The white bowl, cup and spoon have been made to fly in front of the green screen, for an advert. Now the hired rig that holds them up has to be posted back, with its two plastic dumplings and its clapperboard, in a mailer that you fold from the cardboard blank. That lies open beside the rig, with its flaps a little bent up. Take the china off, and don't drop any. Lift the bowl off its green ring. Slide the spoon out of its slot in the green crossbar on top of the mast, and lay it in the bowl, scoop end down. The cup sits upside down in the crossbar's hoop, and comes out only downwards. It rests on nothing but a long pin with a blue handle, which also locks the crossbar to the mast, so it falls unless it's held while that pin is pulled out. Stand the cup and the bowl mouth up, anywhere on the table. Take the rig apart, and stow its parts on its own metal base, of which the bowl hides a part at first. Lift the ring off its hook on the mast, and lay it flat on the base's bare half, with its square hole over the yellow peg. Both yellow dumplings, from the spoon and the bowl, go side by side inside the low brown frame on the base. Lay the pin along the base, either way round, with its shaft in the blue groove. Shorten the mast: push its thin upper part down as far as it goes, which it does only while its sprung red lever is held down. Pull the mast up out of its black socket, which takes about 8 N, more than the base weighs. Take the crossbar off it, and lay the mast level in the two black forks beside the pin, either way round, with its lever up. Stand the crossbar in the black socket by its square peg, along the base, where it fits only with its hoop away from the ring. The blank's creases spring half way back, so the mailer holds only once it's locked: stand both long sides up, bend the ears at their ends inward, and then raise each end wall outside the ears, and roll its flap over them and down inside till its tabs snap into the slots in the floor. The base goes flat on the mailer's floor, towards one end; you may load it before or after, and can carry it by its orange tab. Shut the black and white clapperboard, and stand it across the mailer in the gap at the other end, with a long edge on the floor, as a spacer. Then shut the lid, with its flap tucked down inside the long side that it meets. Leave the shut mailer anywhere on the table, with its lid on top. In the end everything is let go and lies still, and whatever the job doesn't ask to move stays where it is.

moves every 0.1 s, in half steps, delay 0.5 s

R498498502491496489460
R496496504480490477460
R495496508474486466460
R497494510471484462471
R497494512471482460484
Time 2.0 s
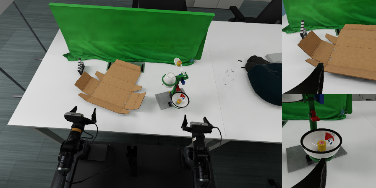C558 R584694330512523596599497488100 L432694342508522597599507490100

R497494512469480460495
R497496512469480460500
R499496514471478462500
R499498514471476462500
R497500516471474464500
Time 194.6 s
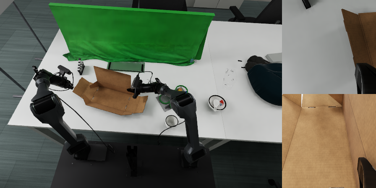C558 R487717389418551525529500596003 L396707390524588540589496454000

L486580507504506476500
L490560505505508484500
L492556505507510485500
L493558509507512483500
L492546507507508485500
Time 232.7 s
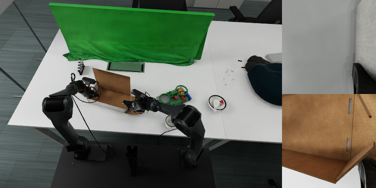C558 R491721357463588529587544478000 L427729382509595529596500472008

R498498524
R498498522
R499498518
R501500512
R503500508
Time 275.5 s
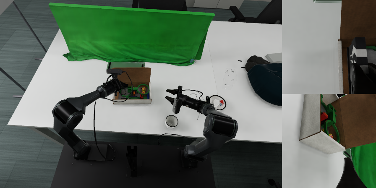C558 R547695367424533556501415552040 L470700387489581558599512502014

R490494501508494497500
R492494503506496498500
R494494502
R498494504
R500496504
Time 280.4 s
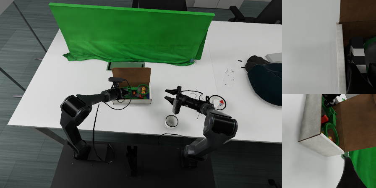C558 R546694367422532554499413549040 L471719387492580559599510500022

L510422503
L514422503
L514442501
L512460501
L510474501
L510478501
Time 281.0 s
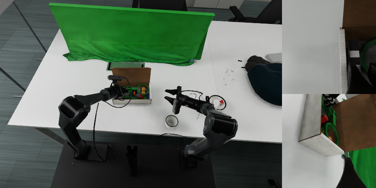C558 R546694367422532554499413549040 L470713387489581558599513501022

L510478501504500496500
L510478501504500496500
L508480501
L504488502
L502494502
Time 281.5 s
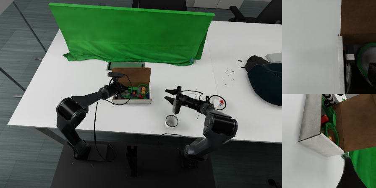C558 R546694367422532554499413549040 L470708387489581557599513501022

hold
hold
hold
hold
L506472502505514508500
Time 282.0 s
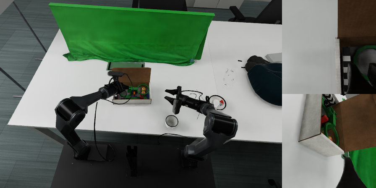C558 R546694367422532554499413549040 L471705388490580559599511502022

L512446501507528516500
L518426503510540523500
L520422503510542527500
L518428501508542530500
L518434501506542530500
L518440499506540530540
L522446498504540530540
L522452498504540532540
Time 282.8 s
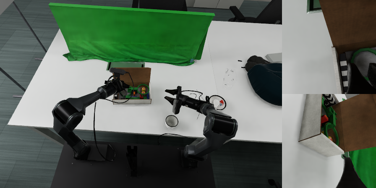C558 R546694367422532554499413549040 L474695388493577564596521484022

L524456500504540532525
L524460500502538534512
L524464500502538534500
L526472502500538534500
L528480502500538536500
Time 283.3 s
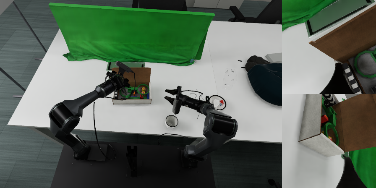C558 R546694367422532554499413549040 L478683388497573568582541460068

L532490504499538536500
L534496506499536536500
L534500506497536538500
L534504506497536538500
L537508507495536538500
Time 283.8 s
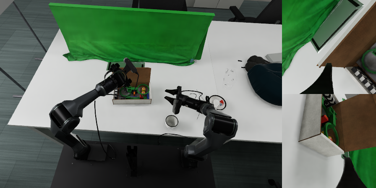C558 R546694367422532554499413549040 L483673388500571571556558441080

L539512507495536538500
L535526516496530532500
L530540524496524526500
L519558541497514514500
L512570555498508506500
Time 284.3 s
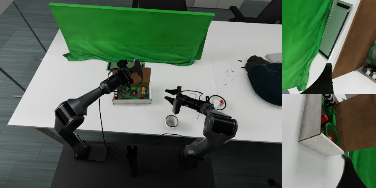C558 R546694367422532554499413549040 L489670389500571570523568431080

L506576564
L505582566
L503562544
L502540524
L501532490496500500500
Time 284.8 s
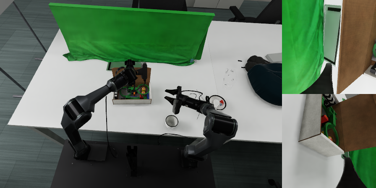C558 R546694367422532554499413549040 L494676394500573569502569427080

L500538466492500501500
R481506513 L498546448488500501500
R460510527 L504540440488500499500
R446516538 L504542436484500499500
R443522542500500500500 L503552432480500499500
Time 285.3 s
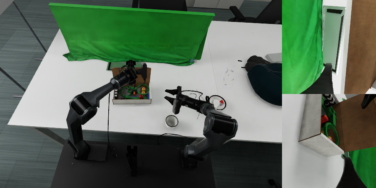C558 R546694367422532554499413549040 L495685400501574568501568426080

R443524544 L501558430474500500500
R443526544 L499560430470498502500
R464522531 L497544450478498502500
R483518515 L495540456480498501500
R498512506 L495538458480500501500
